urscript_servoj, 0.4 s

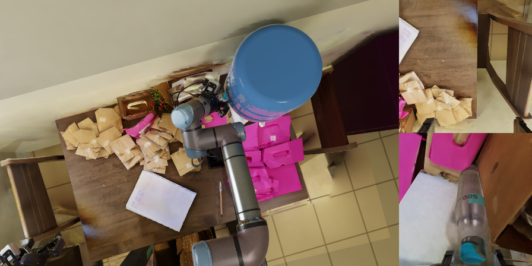R joints 89 -62 81 -128 -126 61, 733 -353 236, 24 -59 -77, 93 37 1, 48. L joints 72 -126 112 -101 -81 -15, 372 376 416, 47 2 -88, -1 100 2, 88. Camera 518 -209 1534, 7 -1 -100, -23 -97 -1
servoj([1.5456, -1.0760, 1.4212, -2.2393, -2.1908, 1.0688]) # right
rq_move(115) # right
servoj([1.2584, -2.2045, 1.9507, -1.7713, -1.4064, -0.2656]) # left
rq_move(0) # left

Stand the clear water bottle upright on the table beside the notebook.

servoj([1.5282, -1.0536, 1.4349, -2.2865, -2.1852, 1.0484]) # right
rq_move(232) # right
